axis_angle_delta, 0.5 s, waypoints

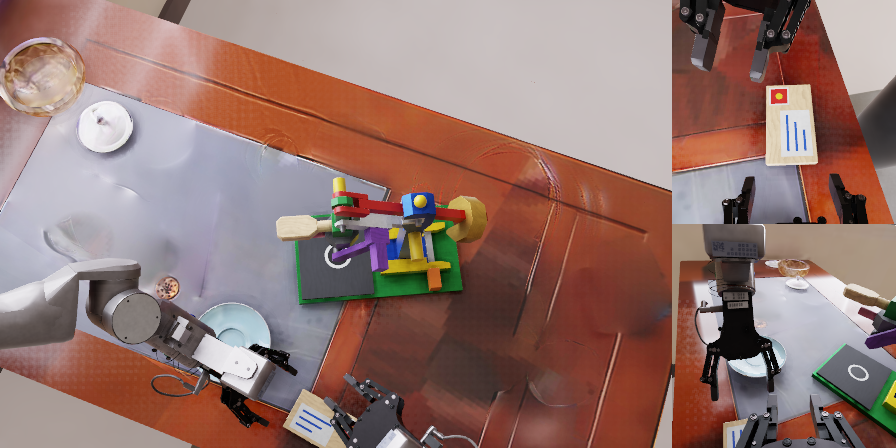R 233 -16 129, 37 86 -34, 93 -36 11, 30. L 206 75 51, -10 -70 -71, -99 14 0, 70. Camera 149 -37 1093, 29 11 -95, 35 -94 0

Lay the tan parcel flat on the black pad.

right position: 0.0 0.0 0.0; gripper: 3.0
left position: -0.8 -4.1 -3.6; rotation: -0.33 -0.73 -0.60 0.6; gripper: 7.0
